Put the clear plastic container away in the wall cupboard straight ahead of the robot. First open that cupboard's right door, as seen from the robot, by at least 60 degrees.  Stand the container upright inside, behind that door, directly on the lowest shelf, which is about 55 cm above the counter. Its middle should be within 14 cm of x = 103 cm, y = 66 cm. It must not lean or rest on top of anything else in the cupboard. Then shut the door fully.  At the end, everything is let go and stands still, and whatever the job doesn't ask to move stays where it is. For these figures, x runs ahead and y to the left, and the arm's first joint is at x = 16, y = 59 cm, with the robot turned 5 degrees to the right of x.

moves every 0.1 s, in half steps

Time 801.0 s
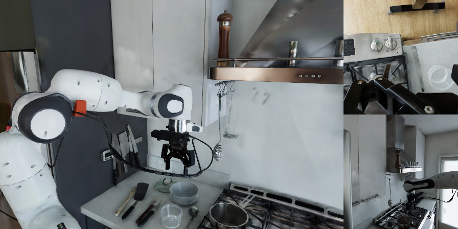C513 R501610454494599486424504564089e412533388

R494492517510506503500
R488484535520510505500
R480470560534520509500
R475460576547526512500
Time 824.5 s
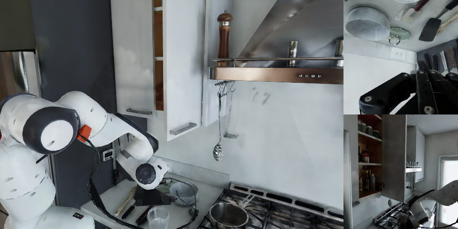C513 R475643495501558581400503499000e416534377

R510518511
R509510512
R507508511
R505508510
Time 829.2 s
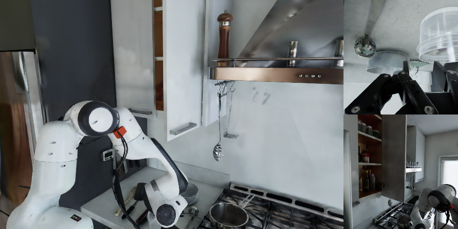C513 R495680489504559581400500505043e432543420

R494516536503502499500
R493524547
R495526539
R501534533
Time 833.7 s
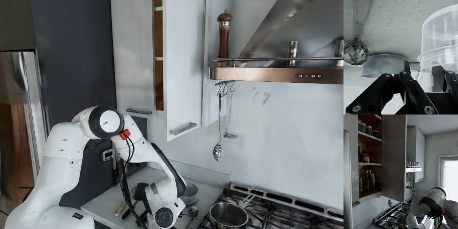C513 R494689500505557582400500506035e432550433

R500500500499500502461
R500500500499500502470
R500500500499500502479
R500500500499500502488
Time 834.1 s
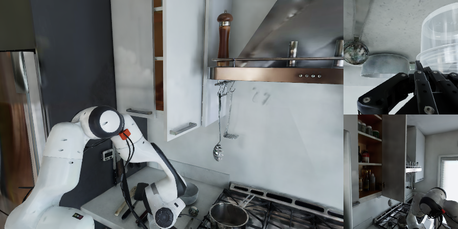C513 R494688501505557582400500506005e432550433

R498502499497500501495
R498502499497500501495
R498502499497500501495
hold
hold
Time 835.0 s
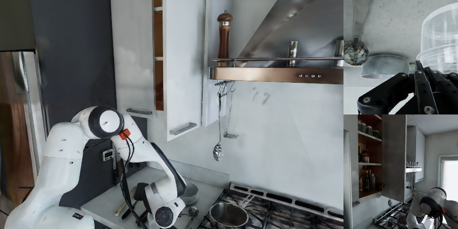C513 R493689500505558582400500506005e432550432

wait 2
R499490502
R497478501
R495468501
R495458501
R494466499
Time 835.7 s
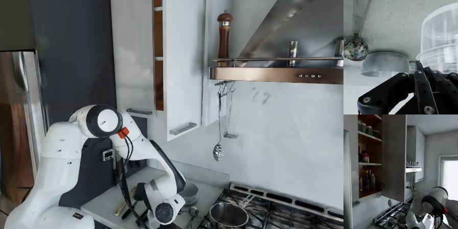C513 R493685501505558581400500506005e431548430

R495476497
R494488494
R495496492
R497498493
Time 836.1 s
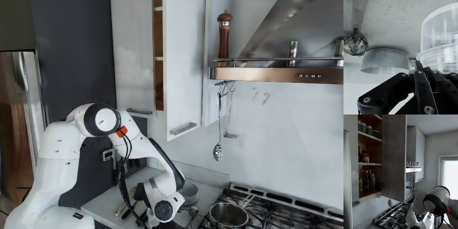C513 R493683501505558581400500506005e430546428

R499498495
R499498497
hold
hold
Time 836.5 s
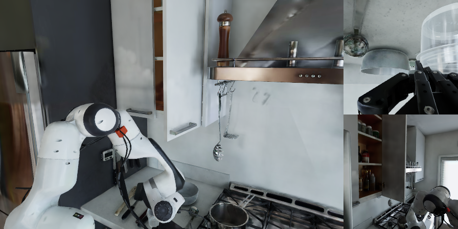C513 R493683500505558581400500506005e430546428

hold
hold
R491472499
R485446498503498499495
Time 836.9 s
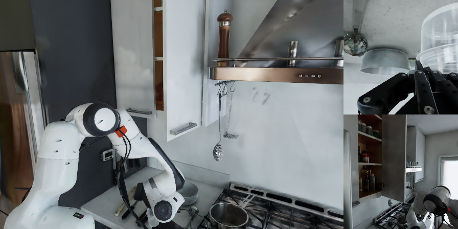C513 R492682500504558581400500505005e429545426

R465406493503494499495
R449376488503492499495
R429352483502490501496
R413340478503490499496
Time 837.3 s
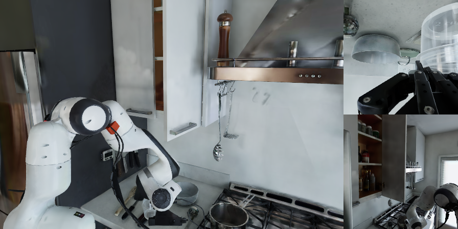C513 R486668500500559581400500500005e425538411

R402334473503490499495
R395334472505488499495
R402330481505490499495
R414326488504494498496
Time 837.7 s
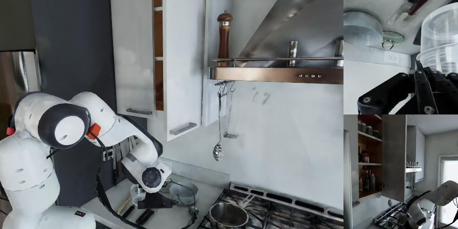C513 R472646498494558581400499493005e419534381

R434320500504500498496
R450318509504506498496
R469320516502512497496
R485326521502514497496
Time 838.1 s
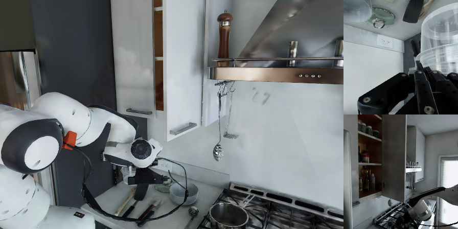C513 R463619501494557582400499493005e411538361

R497334528499518497496
R505338538499520497496
R509338550498520499496
R511340558497518501496
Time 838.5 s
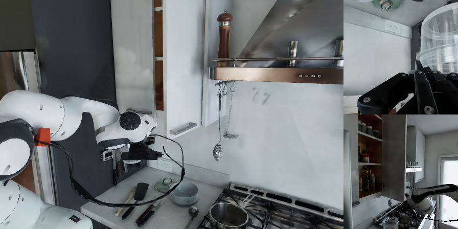C513 R462597504501556583400501501005e400540356

R517342564496518502496
R521344569495518504496
R526348577495520504496
R531352584495522504496
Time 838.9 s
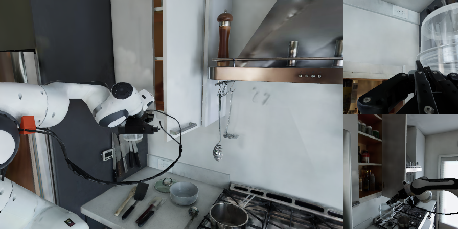C513 R463568510511555583401502511005e391540361

R534358591492522505496
R536360594492520505496e519468607
R537378590494518506496e532470601
R535394584496514507496
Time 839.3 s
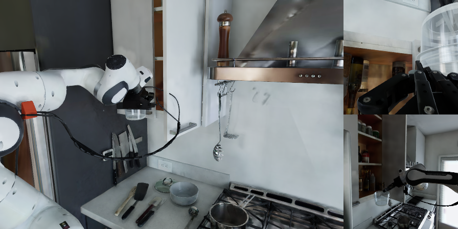C513 R466546518520555581402503522005e390538370

R529438569496510507496
R524474554496504507496
R517498541494502506496
R513510533494500506496
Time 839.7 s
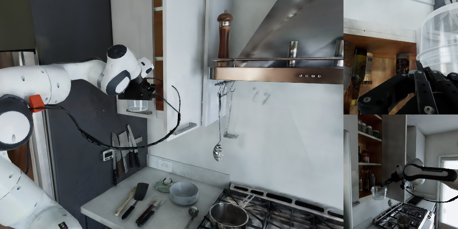C513 R468540522522555581403502525005e392536375

R510510530494500506496
R507510527495500504496
R508508526
R507506519
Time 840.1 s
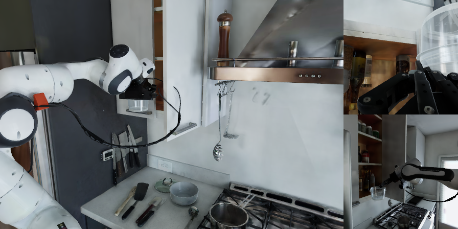C513 R469541525521557580403501525005e393535378

R505502510
hold
R498498496
R496498495
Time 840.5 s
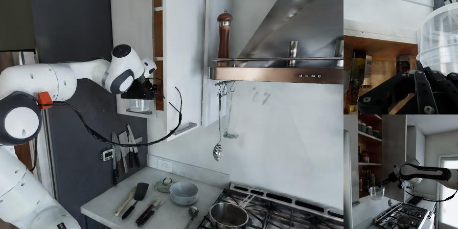C513 R470541527520557579403500525005e394535380

R494500494
R496500495
R496502495
R497502493
R497502493
R497502493
R496504495
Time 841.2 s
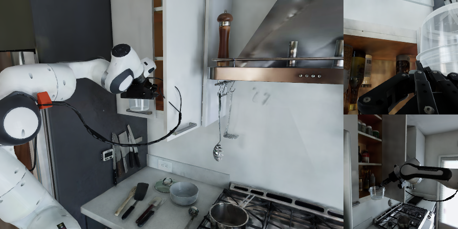C513 R469540526521557579403500525005e394535380

R498504496
R499506497
R499504497
hold
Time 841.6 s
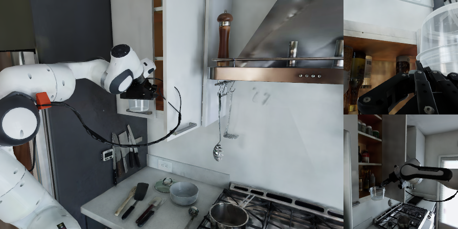C513 R469541526521558579403500525005e393535379

hold
hold
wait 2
R523502509502508501496
R545504515502518501496
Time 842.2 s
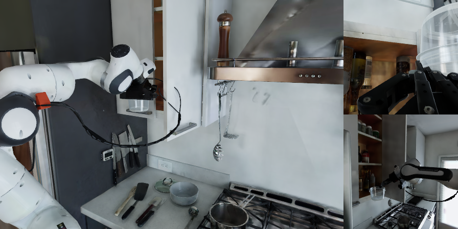C513 R470541525521558579404500526005e393535380

R583508534500532500496
R613512552501542498496
R629512580501544498496
R636508601503542499496
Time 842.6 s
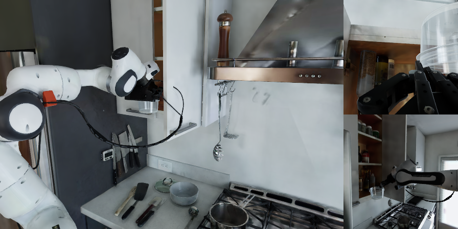C513 R480544528535559573410502543005e394535385

R633502620504536500496
R629496631508530502496
R620490642510522503496
R614486648511514504496
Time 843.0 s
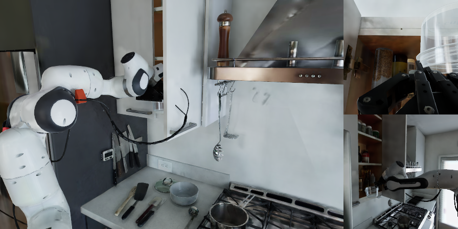C513 R497547544551559563420505560005e410535402

R605484647510510506496
R602488641509508508496
R589490624506506509496
R578494610506504509496
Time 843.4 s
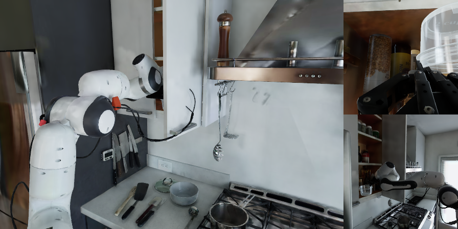C513 R509547561554557562423504563005e429540415

R562500591505504508496
R553506574505504508496
R544512555504504505496
R538518542
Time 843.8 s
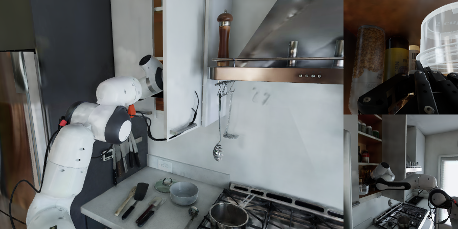C513 R514548570553557563423501564005e438547424

R530522528
R526524518
R522518511
R519510507
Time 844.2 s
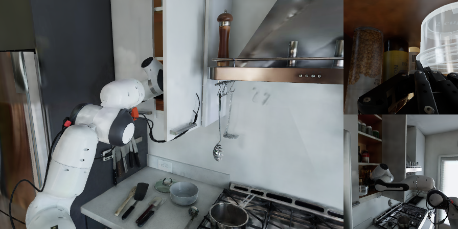C513 R515550572553557563423501564005e440549427

R517508506
R517508506
R517508506
R517508506
R515508507
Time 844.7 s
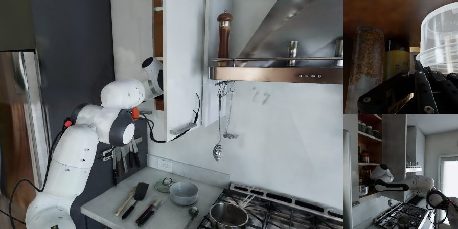C513 R516550573553557563424500565005e440550427

R511508504
R507508504
R503508502
R500508500
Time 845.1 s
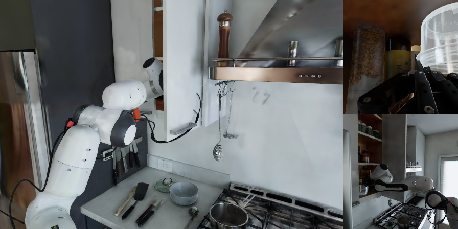C513 R517550573553557563424500565005e441551428

R498508499
R498508499
R498506499
R498506499497500501526
R498506499497500501526
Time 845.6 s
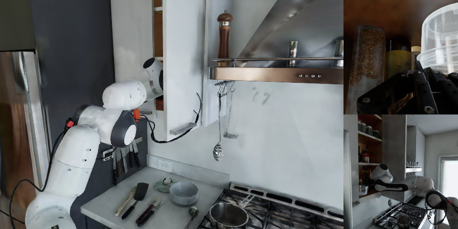C513 R518550573553557563424500565007e441551428

R498504499497500501523
R498492499500500500514
R499484495501500498506
R499482495
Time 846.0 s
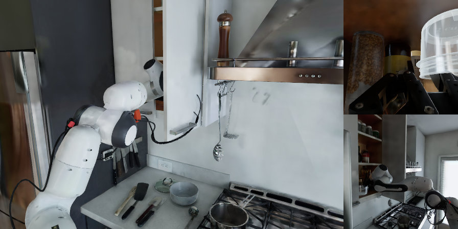C513 R518553574553558562424500565030e441551429

R499486495
R498490496
R498494496
R498498496
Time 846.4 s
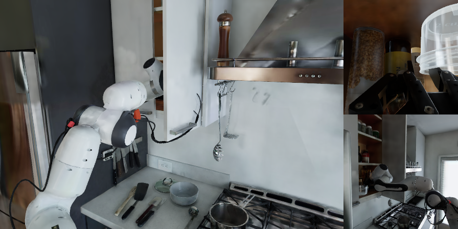C513 R517551574553557562424500565030e441551429

R498500496
R498502496
R491492488
R483480478
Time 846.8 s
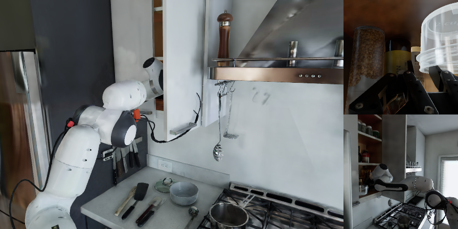C513 R517550573554557562424500565030e440550428

R469466463
R458458446
R437466415499494502500
R423478388500490500500
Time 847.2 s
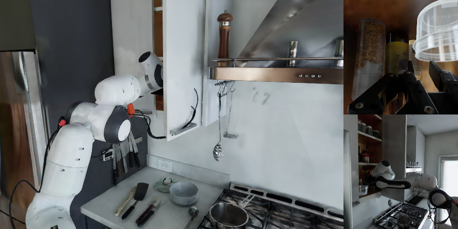C513 R512542568552556564423499564030e435545422

R409496364501486498500
R406512345502486497500
R404526334501488494500
R403536327502490492500
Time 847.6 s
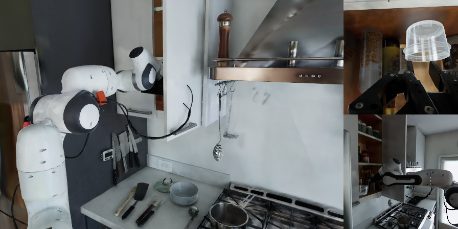C513 R498540551544556570417498555030e416536405

R408532323505490491500
R408526323508490491500
R407518329509488489500
R403516336511486490500
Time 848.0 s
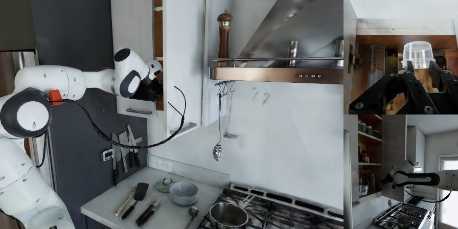C513 R485542527541554573413499549030e394535387

R400516344510484492500
R399518350510484492500
R408518370509484494500
R415518386506486494500
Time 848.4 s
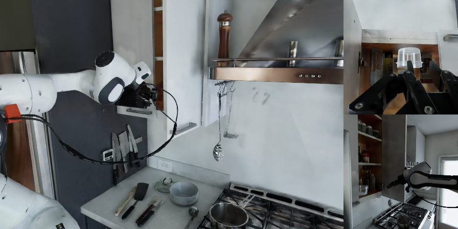C513 R473542506537550578410499543030e381541367

R438516425505490496500
R461512460502492497500
R478508489502494497500
R491506506
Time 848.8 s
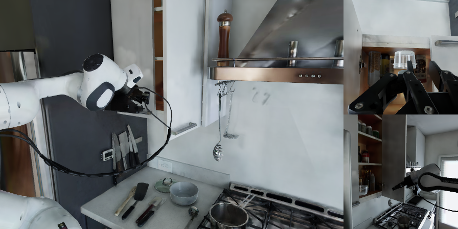C513 R467544498536549579409499541030e376547357

R496502514
R498498515
R499496513
R500496512
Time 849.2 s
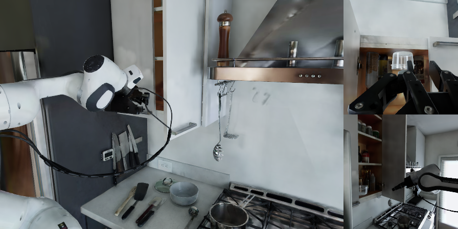C513 R466545498534549580408500540030e376547357

R503494511
R504494509
R503494507
R501494505
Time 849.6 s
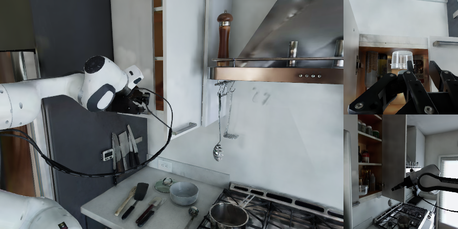C513 R466545499534548580408500539030e377547357

R501494503
R499496502
hold
hold
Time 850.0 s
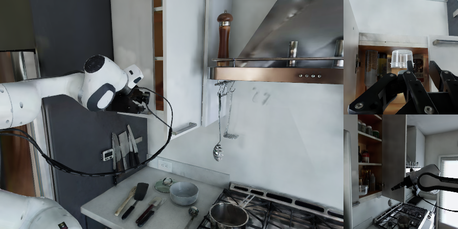C513 R466544499534548581408500539030e377546357

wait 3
R492514472496496502500
R481528442492488502500
R481550393488476504500
R480566348484464507500
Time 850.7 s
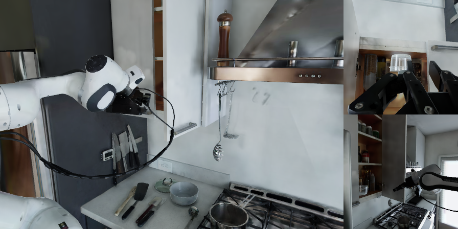C513 R467547493530552580406501535030e377548354

R505570325487454506500
R530566322490448505500
R568558345493446503500
R597550370495446501500
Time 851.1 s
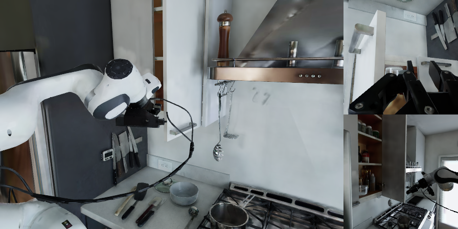C513 R475554468510555583401500513030e383554340

R625538405496446500500
R645528434494446499500
R651520498491450499500
R651516552489452498500e703422597
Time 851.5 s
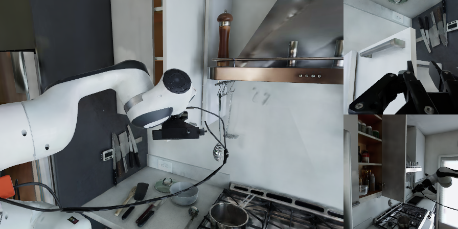C513 R495558458490552585401500488030e403551339

R613514596488462497500e674428614
R576510621488468497500
R527504605489478498500
R496502580491486499500
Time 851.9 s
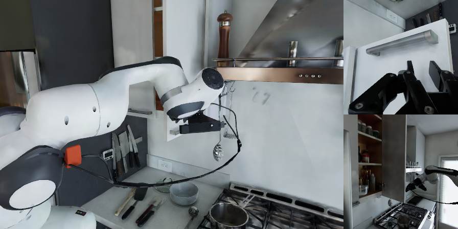C513 R505559475479555581403501474030e423543352

R478502545493494500500
R466502522495500501500
R457500514499506502500
R449502516498510503500
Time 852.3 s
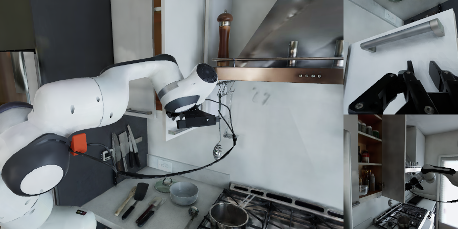C513 R502558482479557579404503473030e422541356

R433508530499516506500
R419510542499520506500
R410510556500522507500
R406512563500524507500
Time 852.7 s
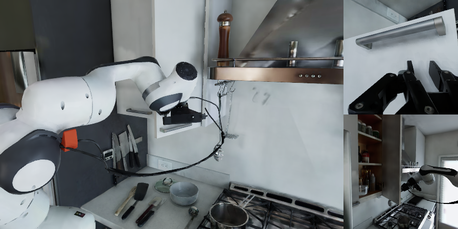C513 R492557491486558581402503481030e417540356

R408512571500524507500
R415514575500526507500
R426514579500526504500
R439514582500526504500
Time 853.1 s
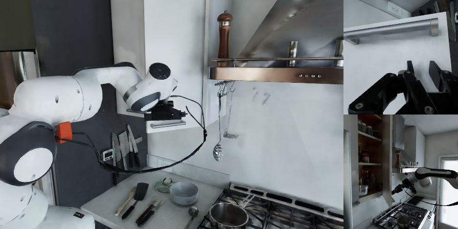C513 R479557505494556582400502491030e413539358

R453516586499526506500
R467516590497526505500
R479516593497526505500
R486514592497526505500
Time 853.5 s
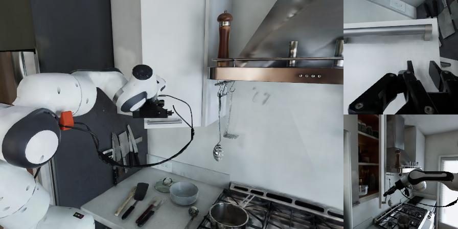C513 R471558519502556583400501501030e411536365

R498510592498526503500
R505504592498524503500
R512502589496524502500
R516500589496522502500
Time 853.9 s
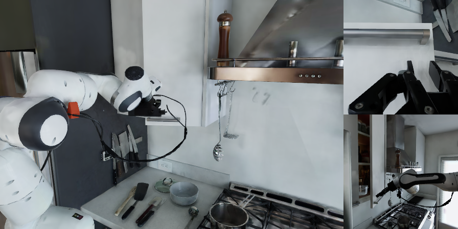C513 R469559532509556582401500511030e410534376

R519500584497522501500
R524498580497520501500
R526498574497520501500
R527498568497518501500
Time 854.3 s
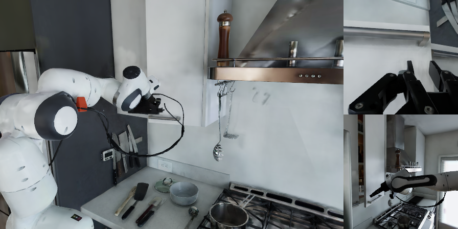C513 R471560544515557581402500518030e411533388

R528496561497518501500
R529496557499516502500
R527496552500516500500
R528496547500516500500
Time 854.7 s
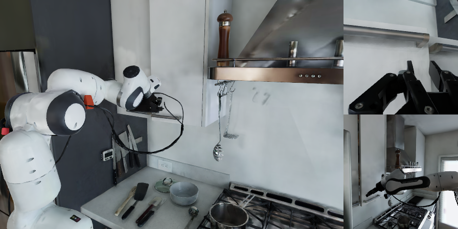C513 R473560552520557580403500524030e413533396

R525496543500514500500
R526496539500514500500
R524494533500512500500
R523496528500512500500
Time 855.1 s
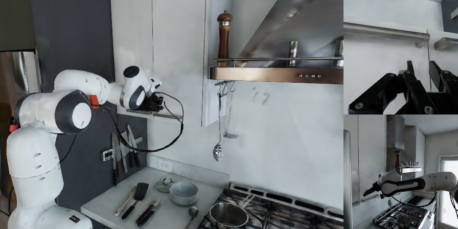C513 R475560558524557579404500529030e415534402

R520496521499510502500
R516496517499508502500
R514496511500508500500
R512496507498506499500
